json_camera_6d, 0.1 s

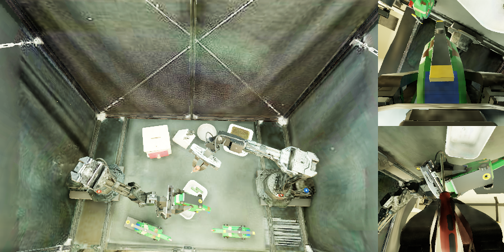R 30 198 973, -45 73 51, 83 56 -6, 13. L 1 360 1014, 99 9 7, 0 -62 78, 52. Camera 1244, 0 -43 -90
{"right": {"position": [0.030, 0.198, 0.973], "rotation": [0.328, -0.398, 0.857, 0.828, 0.558, -0.058], "gripper": 0.013}, "left": {"position": [0.001, 0.360, 1.014], "rotation": [-0.112, 0.776, 0.620, 0.001, -0.624, 0.781], "gripper": 0.052}}

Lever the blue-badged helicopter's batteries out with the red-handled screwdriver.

{"right": {"position": [0.048, 0.220, 0.956], "rotation": [0.351, -0.201, 0.915, 0.783, 0.599, -0.169], "gripper": 0.000}, "left": {"position": [0.001, 0.360, 1.014], "rotation": [-0.111, 0.778, 0.619, 0.001, -0.622, 0.783], "gripper": 0.011}}
